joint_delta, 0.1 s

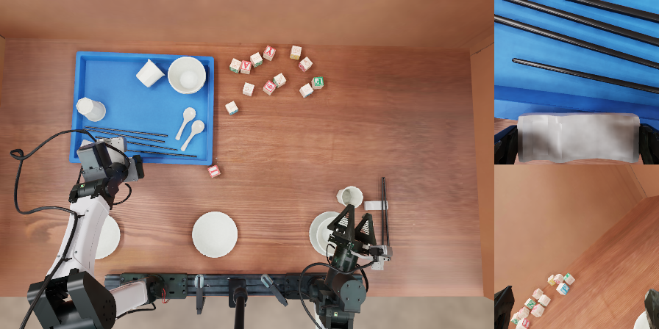R joints -4 0 1 1 15 39, 234 -309 201, 94 -33 1, -25 -73 -63, 91. L joints 14 101 58 -26 2 6, 368 335 48, 37 5 -93, 13 -99 0, 74. Camera 296 -4 940, 8 -3 -100, 2 -100 3

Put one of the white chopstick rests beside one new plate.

L489432431509510516459
